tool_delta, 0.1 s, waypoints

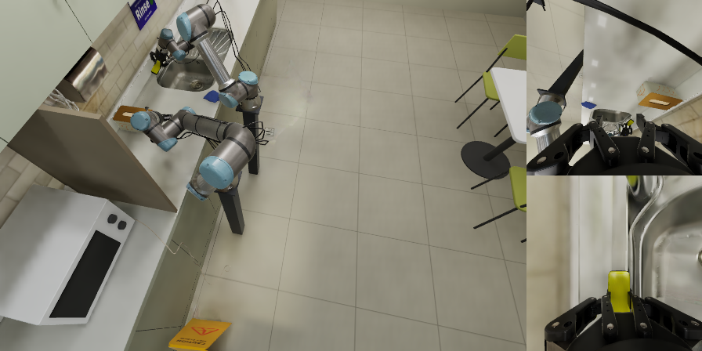R -777 1253 1620, -51 85 10, 84 53 -16, 34. L -524 1015 907, -9 71 70, -99 0 -13, 71. Camera 1293, 0 87 49, 100 0 0

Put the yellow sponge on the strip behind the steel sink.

R500500504501500500466 L500500501500500501499
